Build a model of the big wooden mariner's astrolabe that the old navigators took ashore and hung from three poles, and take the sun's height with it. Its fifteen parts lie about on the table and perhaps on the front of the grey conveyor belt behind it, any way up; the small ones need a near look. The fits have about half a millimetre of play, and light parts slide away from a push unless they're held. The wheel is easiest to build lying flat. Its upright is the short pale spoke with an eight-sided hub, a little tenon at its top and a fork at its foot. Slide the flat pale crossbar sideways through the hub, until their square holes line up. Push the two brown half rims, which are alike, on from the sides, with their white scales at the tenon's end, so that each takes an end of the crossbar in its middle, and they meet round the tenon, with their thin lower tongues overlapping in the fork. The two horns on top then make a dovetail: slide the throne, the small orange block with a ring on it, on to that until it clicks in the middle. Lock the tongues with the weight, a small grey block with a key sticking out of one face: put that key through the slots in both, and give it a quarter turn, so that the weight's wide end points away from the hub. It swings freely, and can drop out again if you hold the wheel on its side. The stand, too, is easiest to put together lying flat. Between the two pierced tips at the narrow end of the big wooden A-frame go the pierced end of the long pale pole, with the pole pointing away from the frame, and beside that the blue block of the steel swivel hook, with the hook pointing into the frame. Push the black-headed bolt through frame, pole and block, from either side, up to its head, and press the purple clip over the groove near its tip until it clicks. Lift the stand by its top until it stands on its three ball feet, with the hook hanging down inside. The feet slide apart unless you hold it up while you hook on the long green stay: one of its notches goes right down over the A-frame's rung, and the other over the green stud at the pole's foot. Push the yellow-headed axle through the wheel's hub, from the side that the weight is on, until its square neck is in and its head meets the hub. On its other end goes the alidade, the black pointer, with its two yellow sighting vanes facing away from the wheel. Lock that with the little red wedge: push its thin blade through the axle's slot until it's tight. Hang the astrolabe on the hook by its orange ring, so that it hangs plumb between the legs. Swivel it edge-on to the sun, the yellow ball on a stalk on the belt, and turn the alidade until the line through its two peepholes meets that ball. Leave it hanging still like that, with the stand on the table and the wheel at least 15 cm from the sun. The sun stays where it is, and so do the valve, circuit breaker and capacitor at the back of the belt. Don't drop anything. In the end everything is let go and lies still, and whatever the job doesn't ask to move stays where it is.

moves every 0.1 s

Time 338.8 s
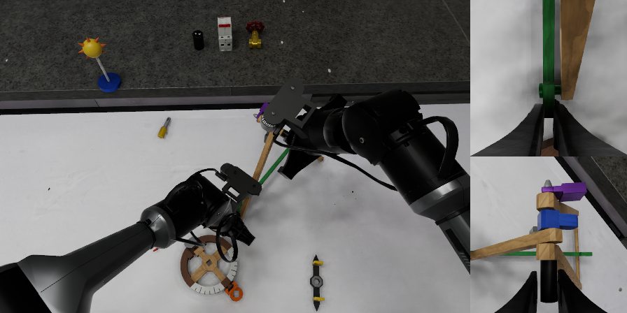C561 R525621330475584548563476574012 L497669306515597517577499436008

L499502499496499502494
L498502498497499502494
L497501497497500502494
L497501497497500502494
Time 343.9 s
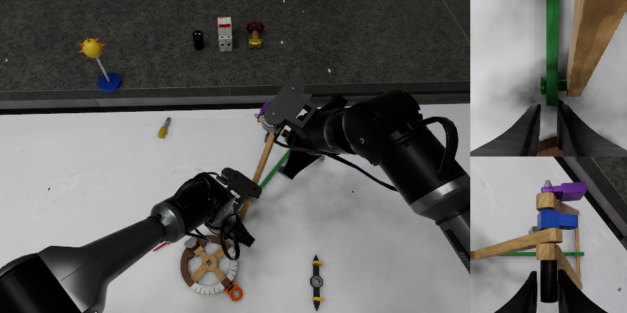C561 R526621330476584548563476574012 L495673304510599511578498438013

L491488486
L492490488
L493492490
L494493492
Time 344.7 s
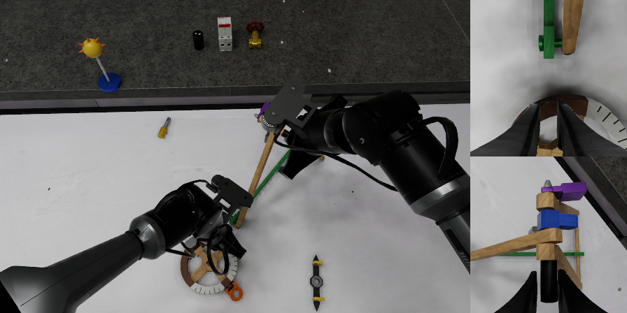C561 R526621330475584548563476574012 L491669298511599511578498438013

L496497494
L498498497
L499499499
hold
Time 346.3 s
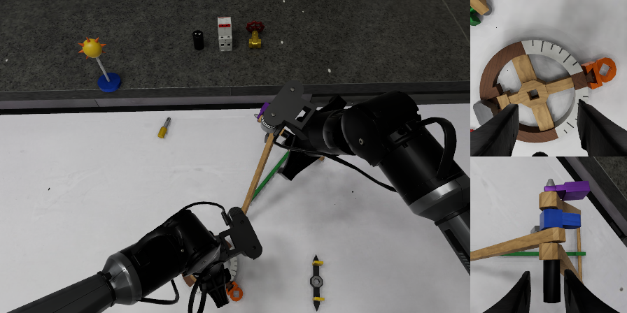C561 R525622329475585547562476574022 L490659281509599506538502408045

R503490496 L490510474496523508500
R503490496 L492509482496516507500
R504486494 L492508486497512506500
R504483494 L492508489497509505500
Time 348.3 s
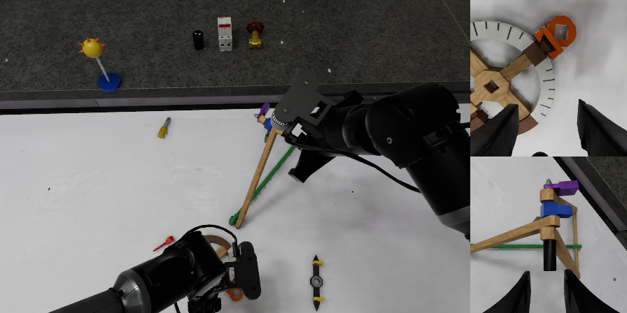C561 R528613325475584548563477574022 L487664272500600499510499401045

hold
hold
hold
L500507501500499500487
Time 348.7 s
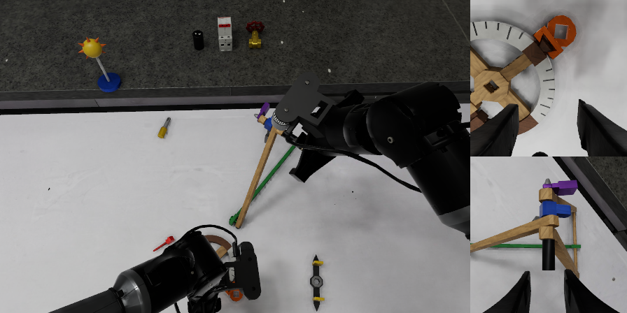C561 R528613325475584548563476574022 L487664272500600499510499401042

L501513501500499500487
L502520501500499500493
L503521501
L503519501
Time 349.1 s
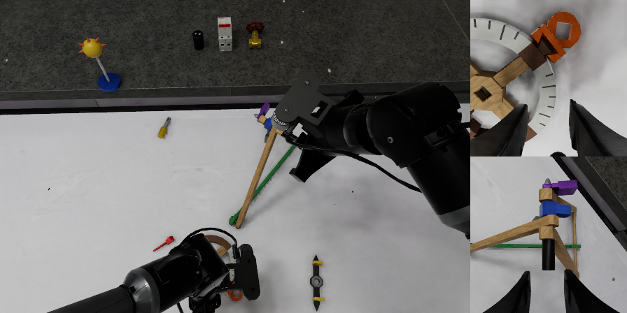C561 R528613325475584548563476574022 L487670272499600498510498401032

L503516501
L503510501
L503508500
L502508500
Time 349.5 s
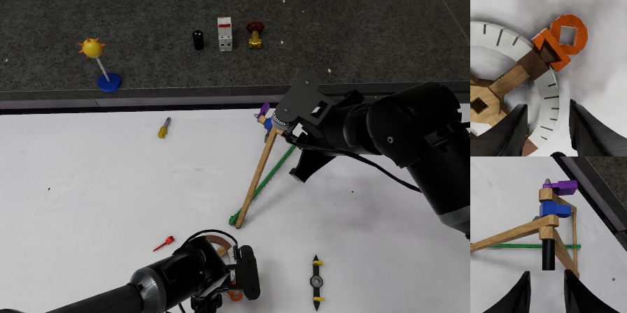C561 R528613325475584548563476574022 L487673272499600498510498401032

L502509500
L502510500
L503508500
L503507499
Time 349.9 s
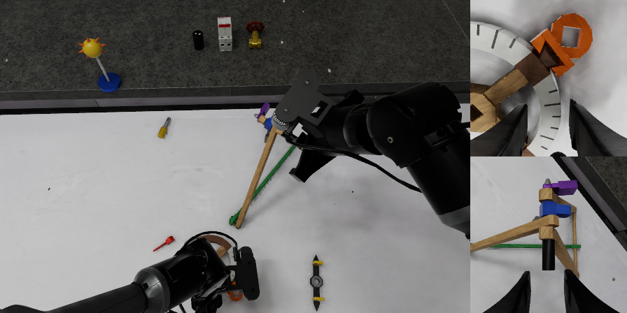C561 R528613325475584548563476574022 L487676272499600498510498401032

L502505499
L502503499
L502502499
L502501499
L502501499
L502501499
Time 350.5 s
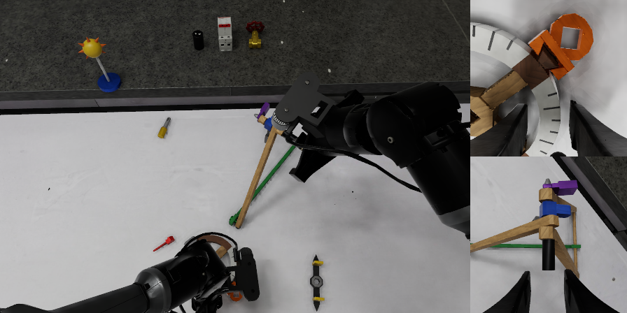C561 R528613325475584548563476574022 L487676272499600498510498401032

L502501499500500499468
L502500500500500499468
L501500500500500499484
L500500500500500499487
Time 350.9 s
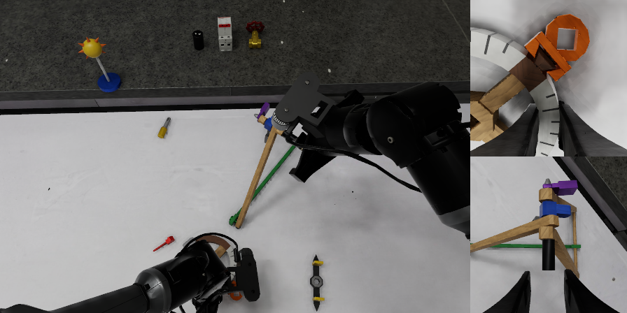C561 R528613325475584548563476574022 L487677272499600498510498401014

L500500500500500500487
L500500500500500500487
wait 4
L500492500
L499485501
L501475502500497498490
L503467503500495496490
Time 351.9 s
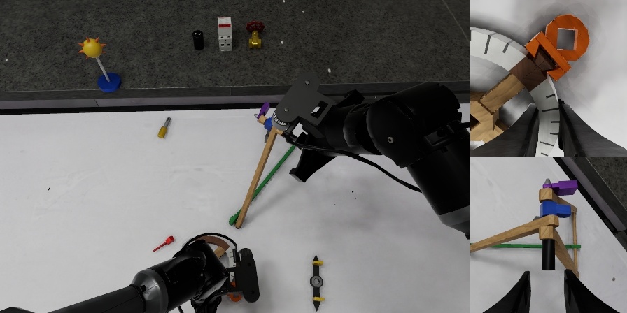C561 R528613325475584548563476574022 L487674271500600497511497401014

L508465504499489491490
L511466506498484487490
L513468508497481485490
L514469508496480484490
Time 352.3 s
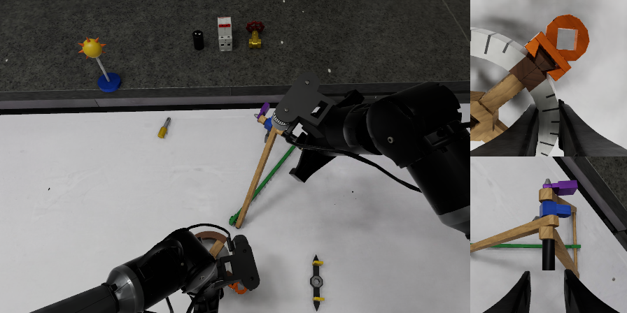C561 R528613325475584548563476574022 L490665272513599495526492404014

L514470509496480484490
L514469510496480484490
L515469511497480483490
L515468513497479482490
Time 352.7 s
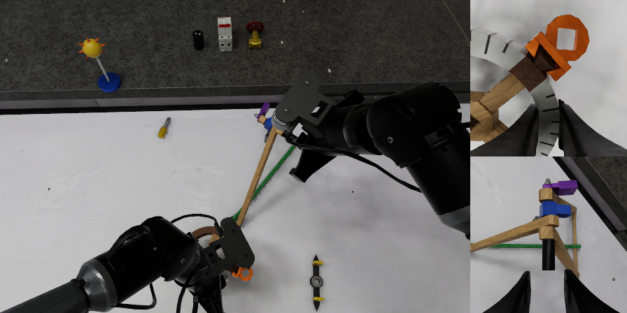C561 R528613325475584548563476574022 L493657274528596494543482412014

L515467514497479482490
L514466516497479482490
L514464518497479481490
L513464519497479481490
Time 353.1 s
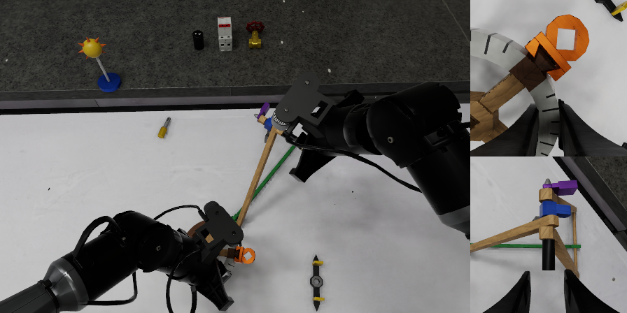C561 R528613325475584548563476574022 L495650277545589498558469424014

L512463520497479481490
L511463521497478481490
L510462523497478481490
L509462524497478481490
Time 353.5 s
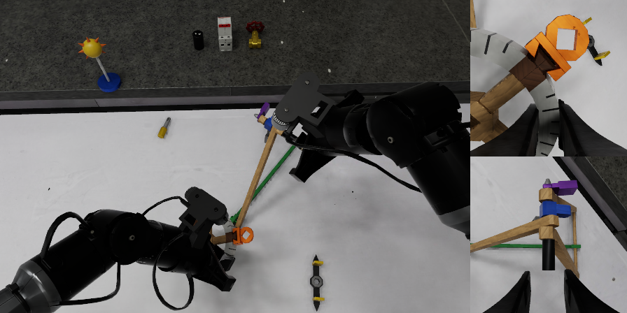C561 R528613325475584548563476574022 L497642282558581505567456440014

R496497497500501502522 L507461525497478481490
R492495494500501505522 L505461526497478481490
R482492486499503511511 L503461527497478481490
R472490479498505516500 L501461528496478481490
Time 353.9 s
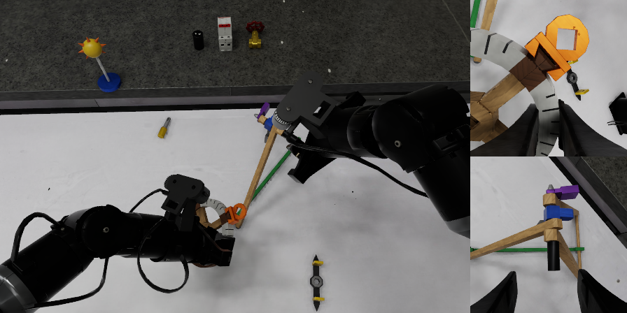C561 R526611323471583548566480573043 L497634288568571515570442458014

R466492474496506519500 L499462529496478481490
R463493471495506521500 L497462530496478481490
R464496470493506522500 L495463530496478481490
R465498471492507522500 L493463530496478481490
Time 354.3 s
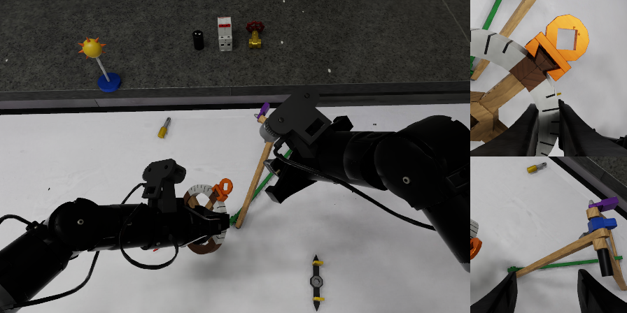C561 R516608313457577547573499569044 L494627295574561527567429478014

R467501471491507521500 L492466528497479482490
R468503470489507521500 L491468526497481483490
R470506471488508520500 L493473521498485487490
R471508472487508520500 L496477516499489490490
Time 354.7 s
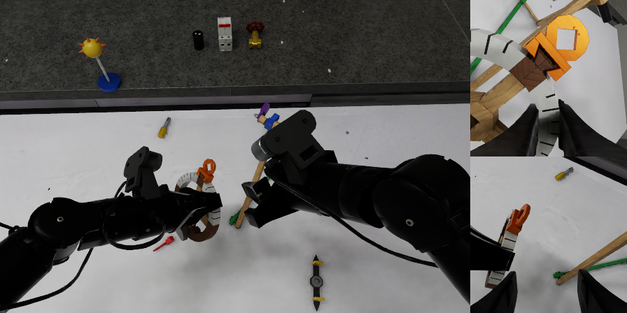C561 R508610303446572543576521561044 L491622301575554539561421493014

R479507481490506514500 L499480511500493492490
R482507484491505513500 L500482508501496494490
R483508484491505512500 L501483507502498495490
R483509484490505511500 L501483506502498495490
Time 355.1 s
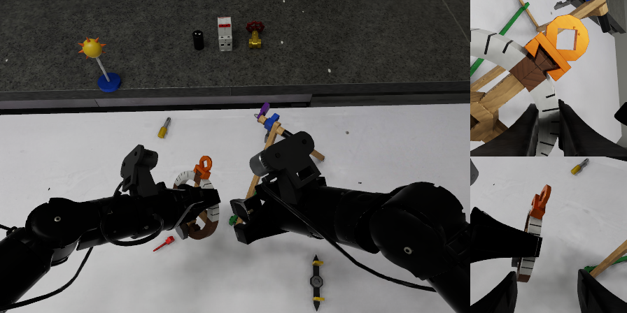C561 R504612296440569540576535554044 L491622302575553541559420496014

R486507489492504509500 L502483506502498495490
R488507491493504508500 L502483505502499496490
R489507492494503507500 L502485504503499497490
R490507492494503506500 L502488503502499498490
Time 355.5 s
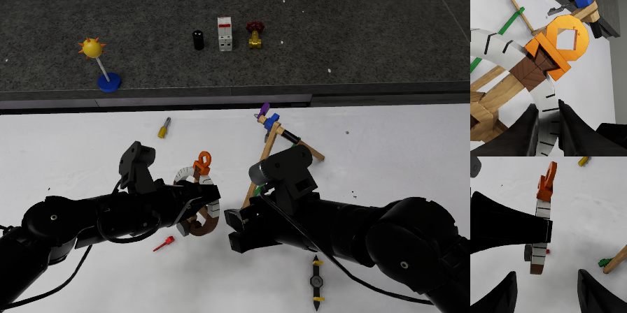C561 R502614293437568538576543549044 L491619303575550542557418496014

R490507492494503506500 L502493502
R490506493494503506500 L501496502
R491507493494503505500
R491507494494503505500
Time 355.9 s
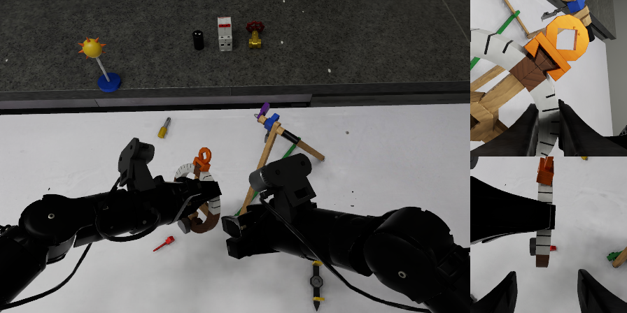C561 R501616291436567537576548545044 L491618303576549543556417496014

R492506495495502504500
R493504497497501503500
R494502499497501503500
R494502499498501502500
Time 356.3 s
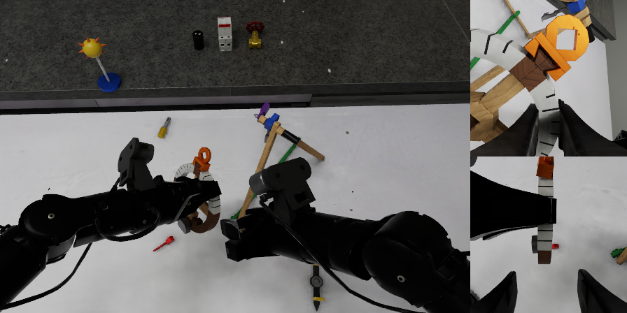C561 R501616290435567536575550543044 L491618303576549543556417496014

R494502499498501502500
R494502500498501502500
R496503500
R497503500
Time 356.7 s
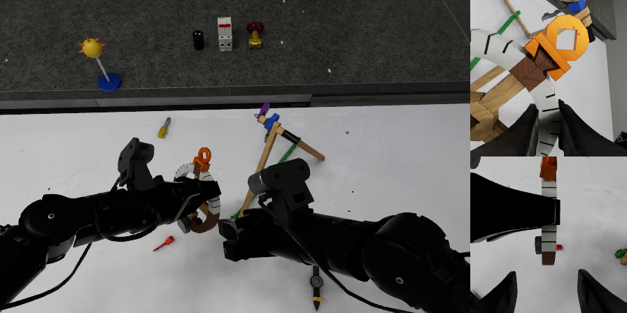C561 R500616290434566536575551542044 L491618303576549543556418496014

R498503500
R499503501
R499502501
hold
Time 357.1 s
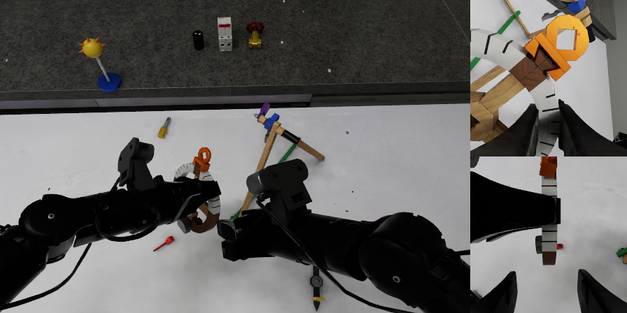C561 R499617290434566536575552542044 L491618303576549543556418496014

hold
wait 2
R497504502
R493508504500499500500
R489512507
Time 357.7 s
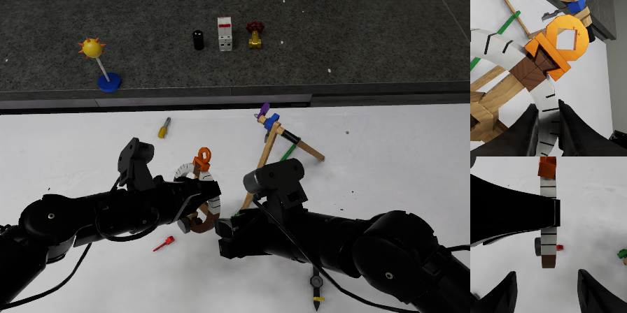C561 R498618291434566536575552541044 L491618303576549543556418496014

R488514507499498500500
R491510505
R492508504
R493507503
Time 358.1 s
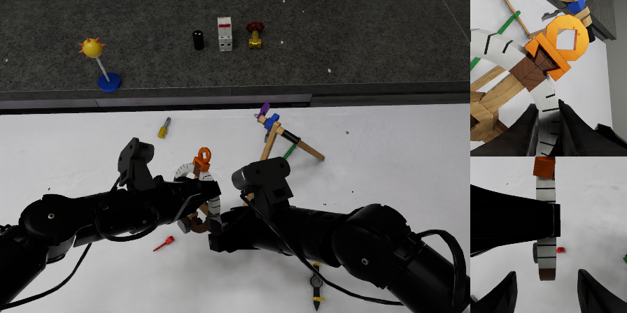C561 R494622293434567534574553541044 L491618303576549543556418496014

R494506502
R495505501
R495504501
R495505501
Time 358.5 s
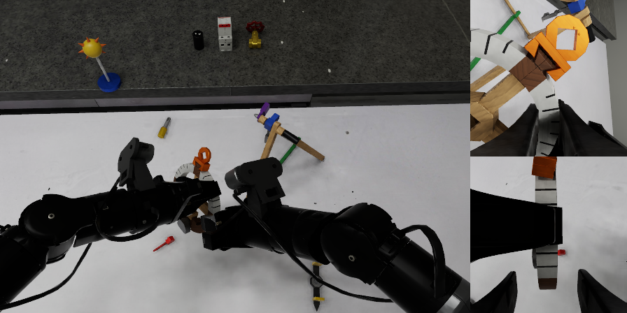C561 R492624294434567534574553541044 L491618303576549543556418496014

R496504501
R497503501
R497502500
hold
